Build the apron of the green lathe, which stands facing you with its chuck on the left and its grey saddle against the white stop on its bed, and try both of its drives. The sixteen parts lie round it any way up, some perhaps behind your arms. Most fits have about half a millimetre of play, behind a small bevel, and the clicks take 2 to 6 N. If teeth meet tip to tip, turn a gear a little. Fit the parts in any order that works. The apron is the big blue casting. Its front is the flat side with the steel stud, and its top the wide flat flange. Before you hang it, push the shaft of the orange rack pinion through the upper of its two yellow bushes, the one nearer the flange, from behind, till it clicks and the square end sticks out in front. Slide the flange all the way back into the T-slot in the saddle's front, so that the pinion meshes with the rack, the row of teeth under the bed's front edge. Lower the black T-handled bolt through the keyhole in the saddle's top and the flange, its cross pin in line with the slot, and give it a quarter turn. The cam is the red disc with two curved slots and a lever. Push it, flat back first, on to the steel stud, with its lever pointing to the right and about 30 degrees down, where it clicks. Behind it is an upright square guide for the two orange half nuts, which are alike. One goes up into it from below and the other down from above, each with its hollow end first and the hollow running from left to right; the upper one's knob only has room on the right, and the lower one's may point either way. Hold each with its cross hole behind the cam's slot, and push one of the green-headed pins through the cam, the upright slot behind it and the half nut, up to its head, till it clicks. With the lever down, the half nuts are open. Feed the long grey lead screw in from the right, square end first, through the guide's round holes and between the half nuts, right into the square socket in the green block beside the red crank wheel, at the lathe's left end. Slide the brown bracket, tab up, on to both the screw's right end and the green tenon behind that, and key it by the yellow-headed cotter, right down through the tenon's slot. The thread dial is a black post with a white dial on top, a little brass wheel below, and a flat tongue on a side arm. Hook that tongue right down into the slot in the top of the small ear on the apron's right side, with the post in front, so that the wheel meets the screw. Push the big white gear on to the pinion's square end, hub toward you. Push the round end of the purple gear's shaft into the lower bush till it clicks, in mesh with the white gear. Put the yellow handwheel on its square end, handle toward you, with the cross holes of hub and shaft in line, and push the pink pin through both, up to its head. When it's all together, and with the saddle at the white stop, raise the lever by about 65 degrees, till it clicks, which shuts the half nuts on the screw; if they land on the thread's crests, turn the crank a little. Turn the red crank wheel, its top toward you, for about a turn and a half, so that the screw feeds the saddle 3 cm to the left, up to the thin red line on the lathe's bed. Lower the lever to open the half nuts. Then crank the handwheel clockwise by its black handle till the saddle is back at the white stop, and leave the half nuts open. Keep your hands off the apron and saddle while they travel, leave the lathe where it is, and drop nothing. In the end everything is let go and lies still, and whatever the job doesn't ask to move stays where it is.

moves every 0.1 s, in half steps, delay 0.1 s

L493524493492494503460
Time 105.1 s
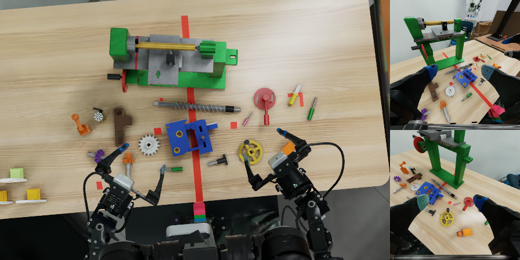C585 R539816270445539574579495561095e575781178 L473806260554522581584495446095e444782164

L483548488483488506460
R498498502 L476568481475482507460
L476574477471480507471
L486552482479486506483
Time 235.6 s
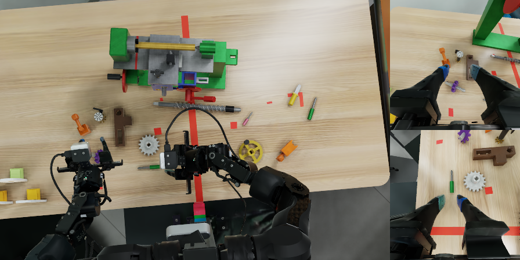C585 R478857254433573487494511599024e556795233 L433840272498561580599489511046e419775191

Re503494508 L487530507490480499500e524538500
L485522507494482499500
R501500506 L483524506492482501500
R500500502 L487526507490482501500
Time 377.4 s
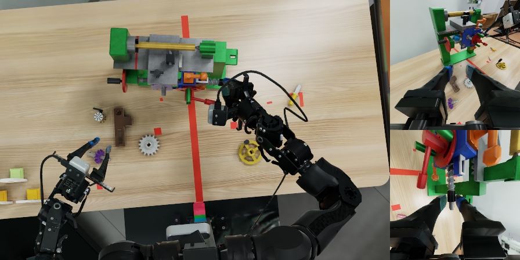C585 R516822306455559567504427568018e580781232 L448810268554528579583496444028e419767180

R490502495528498503490
R490502495528498503490
R490502495528498503490
R491504493528498503490
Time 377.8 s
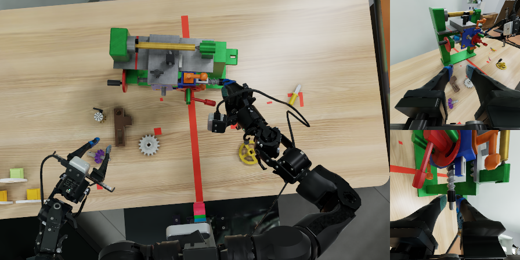C585 R516822306455544578504414551018e580783230 L448810268554528579583496444028e419767180

R490502495528498501490
R490502495530498501490
R490502495530498501490
R491504493528498501490
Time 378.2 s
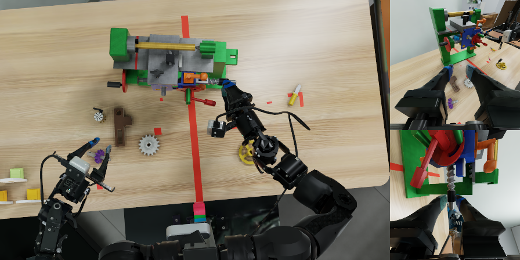C585 R516821306455529585503406533018e578785228 L448810268554528579583496444028e419767180

R490504495528498501490
R490502495530498501490
R492502495530498501490
R492502495504498502490
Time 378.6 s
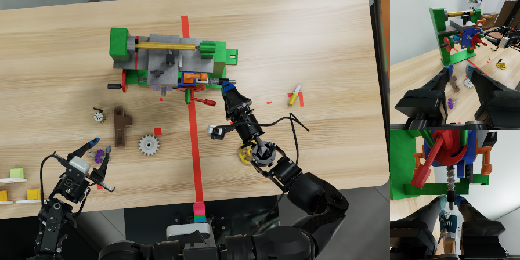C585 R516821306455511589502401513018e575788227 L448810268554528579583496444028e419767180

R494502497479498504490e505500488
R490498497472498503490e513494489
R490498497470498503490
R492498497470498503490
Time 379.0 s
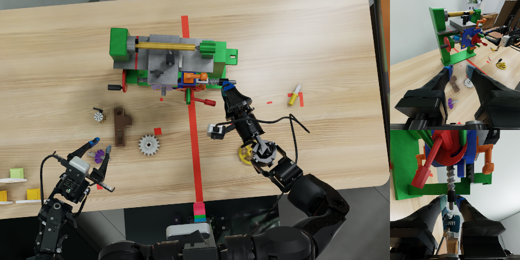C585 R516822306455522587504404527018e576788226 L448810268554528579583496444028e419767180

R492496497470496501490
R494496497470498501490
R494498497472498501490
R494498497472498503490
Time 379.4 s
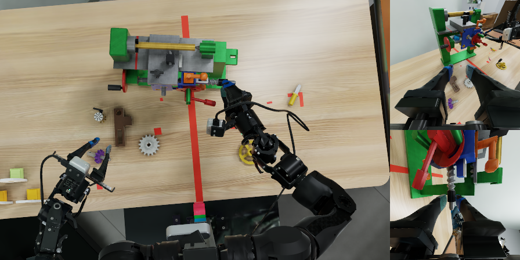C585 R516822306455540580504412547018e579785228 L448810268554528579583496444028e419767180

R494498497470498503490
R494500495468498503490
R494500497468498503490
R494500497470498503490
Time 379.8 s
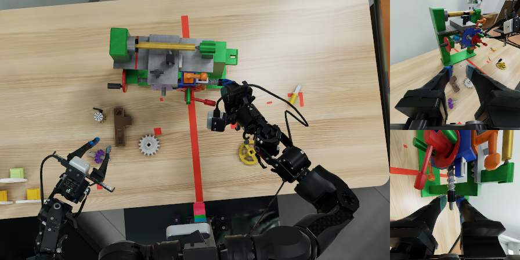C585 R516822306454556569505424565018e579783230 L448810268554528579583496444028e419767180

R494500497470500503490
R494502499470500503490
R494500501470500503490
R494500499481498504490
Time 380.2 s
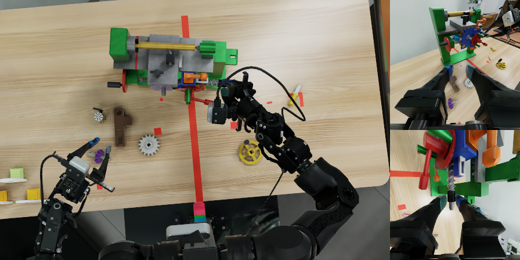C585 R516822305454568557505438578018e578782233 L448810268554528579583496444028e419767180

R494500499494498503490
R494500499
R494500499
R494500499
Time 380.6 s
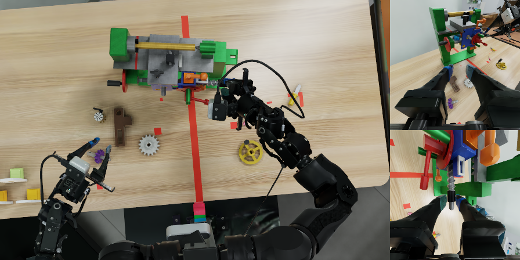C585 R516822305453570554505442581018e577782235 L448810268554528579583496444028e419767180

R494500499
R494500497
R494500497
R494500499
R496500500
R500502496500502502490
R507502493
R513500493500504500490
R513500493
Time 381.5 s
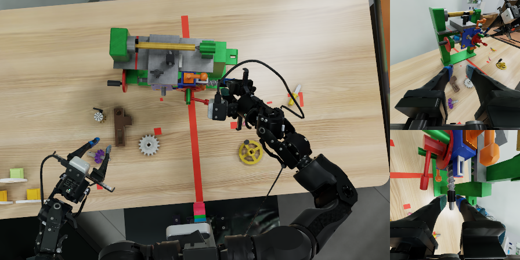C585 R516822305453570554506442581018e578782235 L448810268554528579583496444028e419767180

R506500499e512484505
R500498502e507484511
R498502502
R496502502
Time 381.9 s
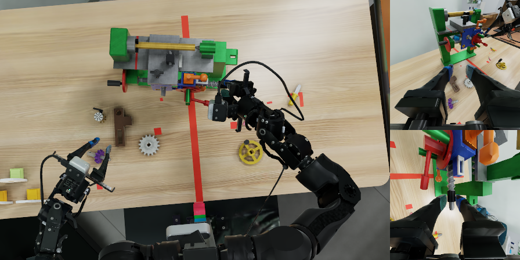C585 R516822305453570554507442581018e579780235 L448810268554528579583496444028e419767180

R494502501
R490502501
R490502501
R486502499e499492510
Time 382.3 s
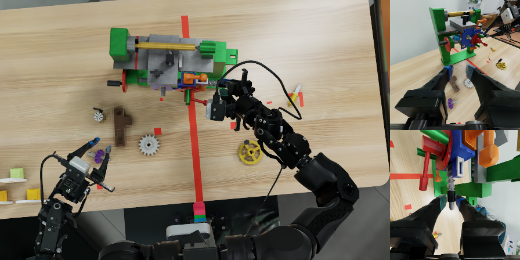C585 R515822305454570554507442581018e578780236 L448810268554528579583496444028e419767180

R484500498e499490512
R486500497
R492502497
R492502497
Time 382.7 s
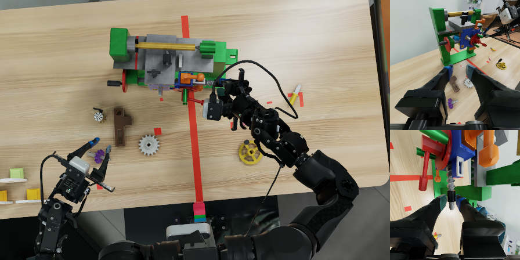C585 R513822305455571555507442581018e578779238 L448810268554528579583496444028e419767180

R494502497
R492502497
R494500497
R494500497
R494502497
R494502497
R492500497502500502514 L500518500492494501520
R492500497502500502511 L502534502483488504520
R503490486500500500509 L506550503475482506511
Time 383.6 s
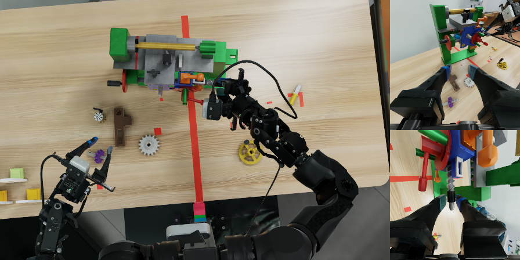C585 R511821306453568555509441580028e578779237 L447814267550535579585495448046e420768180

R527482477 L508552505474480503500
R533474471 L508556505474480503500
R533474473 L507554507473478505500
R522486482 L507554507471478505500
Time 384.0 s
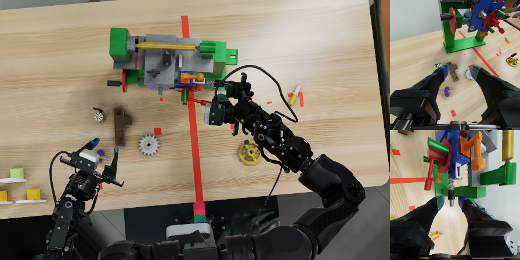C585 R514816301453569555509442581028e581777236 L447825268538550578592490461047e421771181

R513498493 L509554507473478505500
R510504499e508486503 L507556507473478505500
R510504499e508486503 L507556507473480505500
R512504501 L503556508471478505500
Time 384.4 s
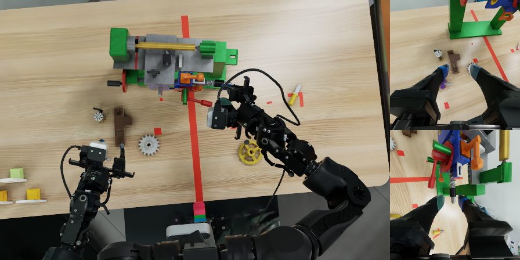C585 R515815299453569554508442581028e583776234 L448838269522569569597488480047e425780184

R510502501 L503554508473478505500
R508502501 L505532507486488503500
R506502501 L504528504488490503500
L500532504483488504500
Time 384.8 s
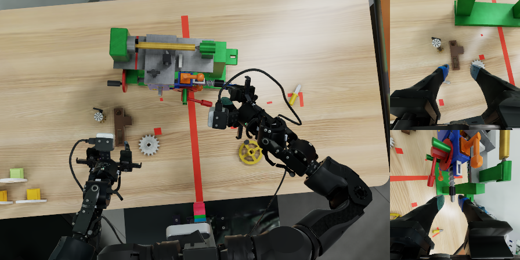C585 R516815300454569555508442581028e583775235 L449846270514578561599489492047e429786188

L506532505484488502500
L504524504490490503500
L502520502492492503500
L502518502492494501500
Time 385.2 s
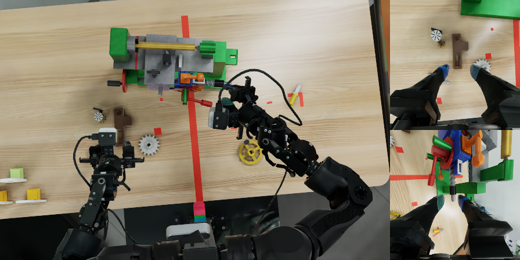C585 R516816299454570555508442581028e584775234 L449852270507584553600492501047e432790192

L504516504492494501500
L502516504492494501500
L504516502492494501500
L502514502494496501500
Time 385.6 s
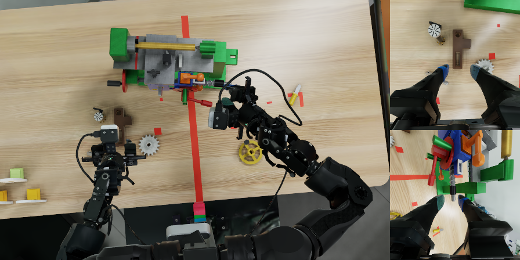C585 R516816299454570555508442581028e584774235 L449855270503587548600493505047e434792194

Re504490504 L504506502
Re504490504
hold
hold
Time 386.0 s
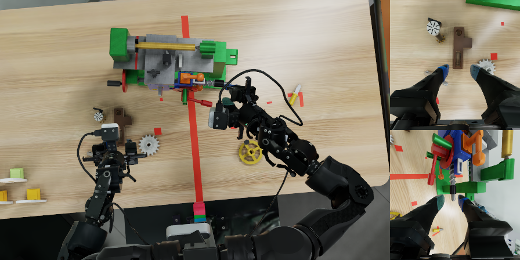C585 R517816300455570555508442581028e584774235 L449856271503588547600493506047e434793195

hold
hold
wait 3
L499516508
L498528516
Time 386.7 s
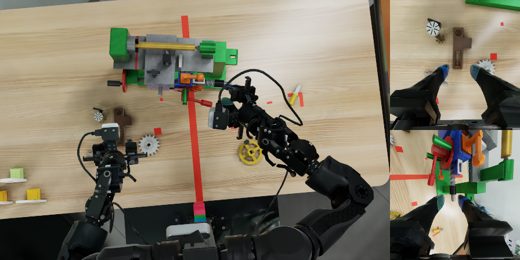C585 R516816300454570555508442581028e584774235 L449856271503588547600493506047e435793196

L498530518500502500500
L497518512
L497514508
L499514508
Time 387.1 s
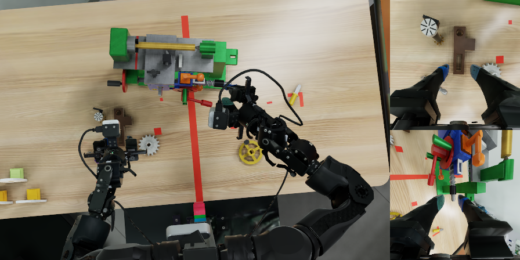C585 R516816300454570555508442581028e584773235 L449861273503589546600493506047e437795199

L501514510
L499512510
L499512508
L499512508
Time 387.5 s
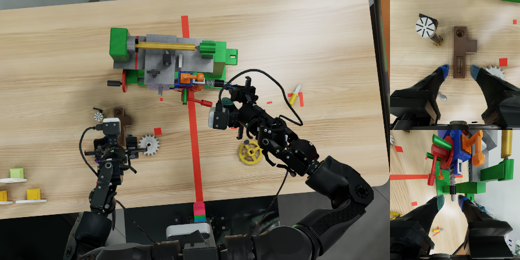C585 R516816300454570555508442581028e584773235 L448864275503589546600493506047e438796201

L501512508
L501506506500502500460
L500502502500502500460
L498502500500500500466
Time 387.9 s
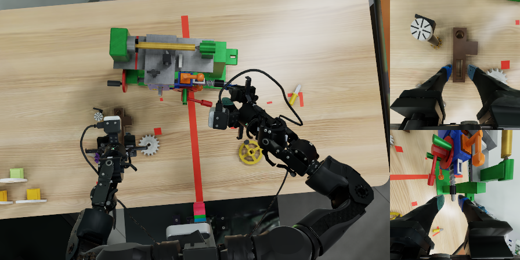C585 R516816300454570555508442581028e584773235 L449865276503588547600493505030e439796202

L498502500500500500475
L498502498500500500475
L500502498500500500475
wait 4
R497498490508492499500 L502470498500502500490
R492496479514484497500 L506440497502506498490
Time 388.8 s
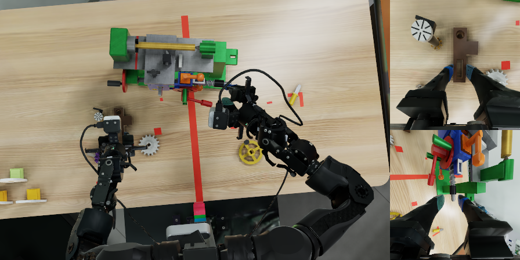C585 R516815300453568556506439579028e584773235 L449864276504589546600493504026e438796202

R494500481510488499500 L506446505506506499490
R491500475512484497500 L518454502510516497490
R491496469522478496500 L537452496513528495490
R488496459524474496500 L547444495515536493490
